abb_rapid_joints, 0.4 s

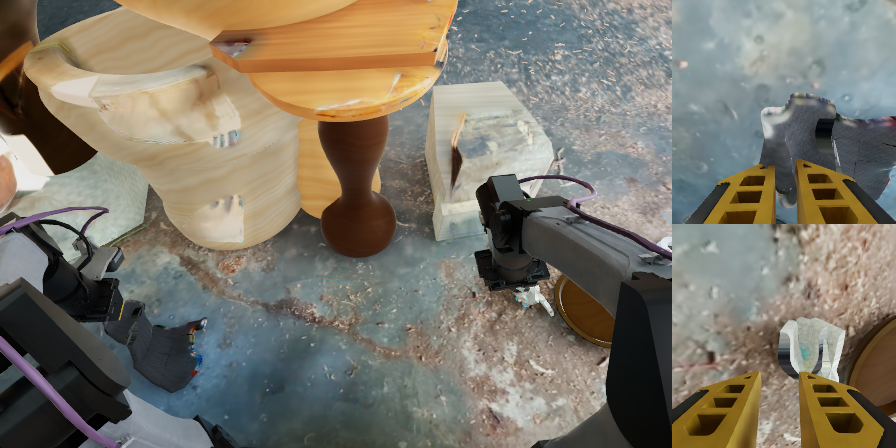R joints 7 98 62 -48 16 3, 315 -233 57, 13 -26 -96, 6 -96 26, 22. L joints 47 99 74 -59 -1 43, 223 477 98, 5 8 -99, 9 -99 -8, 9. Camera -4 13 712, 56 9 -82, 5 -100 -8
T_ROB_R: MoveAbsJ [7.4,98.2,61.6,-47.8,15.8,2.6], vmax, fine, tool0;
T_ROB_R: g_MoveTo 21.7;
T_ROB_L: MoveAbsJ [47.3,99.4,74.3,-59.4,-0.9,42.5], vmax, fine, tool0;
T_ROB_L: g_MoveTo 8.7;

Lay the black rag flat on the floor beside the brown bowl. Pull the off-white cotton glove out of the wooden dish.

T_ROB_R: MoveAbsJ [9.0,100.1,61.7,-46.4,20.1,5.7], vmax, fine, tool0;
T_ROB_R: g_MoveTo 22.2;
T_ROB_L: MoveAbsJ [52.2,109.0,78.9,-56.8,-0.2,48.8], vmax, fine, tool0;
T_ROB_L: g_MoveTo 0.0;
